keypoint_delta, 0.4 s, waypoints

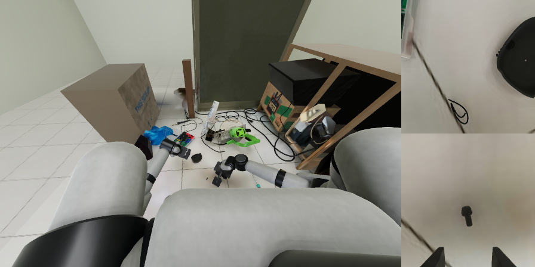R 135 714 316, -1 100 0, -85 -1 53, 27. L -119 638 448, 22 87 44, 90 0 -44, 89. Base. Camera 771, 0 71 70, 100 0 0

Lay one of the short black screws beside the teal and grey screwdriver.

R511515500495499503503499498 L500500500504501498496499502 B500500500
